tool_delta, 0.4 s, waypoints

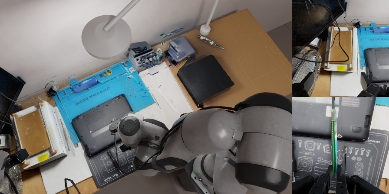R -52 1124 178, 1 100 -1, 82 0 57, 12. L -452 832 87, -19 89 41, 90 -2 44, 88. Camera 1201, 0 94 34, 100 0 0

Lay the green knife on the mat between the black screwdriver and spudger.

R435461498500501504488
